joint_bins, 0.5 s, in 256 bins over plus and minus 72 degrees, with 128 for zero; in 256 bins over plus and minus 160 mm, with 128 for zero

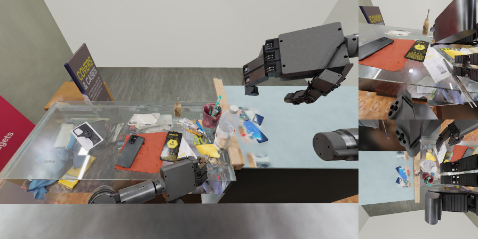R joints -39 82 -98 125 77 -97 151, 385 -253 361, 20 -16 -97, -63 -78 0, 61, tips -59 -57 143, -75 -126 141, -52 -147 140, -6 -90 64. L joints -72 -92 -55 112 -41 -41 -78, 282 0 36, 42 33 -85, 68 -73 5, 121, tips -61 50 146, -91 185 128, -69 211 123, -11 105 32. Torso joints 274. Base. Head 0 50. Camera 58 -1 632, 64 0 -77, 0 -100 0

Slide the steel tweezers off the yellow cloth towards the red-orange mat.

128 128 128 128 128 128 128 129 128 128 128 128 128 128 128 128 128 128 128 128 132 130 131 131 128 129 128 242 128 128 128 128 128 128 128 128 128 128 128 128 128 128 128 128 128 128
